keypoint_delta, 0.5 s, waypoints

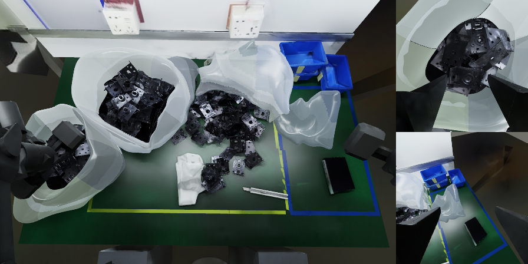R 390 460 156, 31 64 70, 91 1 -42, 86. L -350 591 148, -10 97 22, 64 -10 76, 62. Camera 761, 0 94 35, 100 0 0

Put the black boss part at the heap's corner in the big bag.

R500500500500500500500500500 L502479498502499504495500499
